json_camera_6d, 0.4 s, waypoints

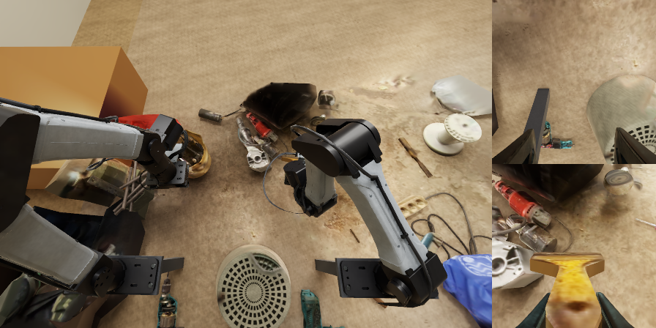R 193 8 797, 11 -46 88, 99 12 -6, 29. L -207 61 647, 5 44 90, 100 -4 -3, 55. Camera 1045, -1 -37 -93
{"right": {"position": [0.193, 0.008, 0.797], "rotation": [0.078, -0.880, -0.469, 0.991, 0.122, -0.064], "gripper": 0.029}, "left": {"position": [-0.207, 0.061, 0.647], "rotation": [-0.027, -0.898, 0.439, 0.999, -0.044, -0.029], "gripper": 0.055}}

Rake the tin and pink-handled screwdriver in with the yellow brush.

{"right": {"position": [0.293, -0.011, 0.829], "rotation": [0.185, -0.940, -0.286, 0.965, 0.229, -0.128], "gripper": 0.000}, "left": {"position": [-0.215, 0.041, 0.645], "rotation": [0.010, -0.938, 0.346, 1.000, 0.004, -0.016], "gripper": 0.055}}
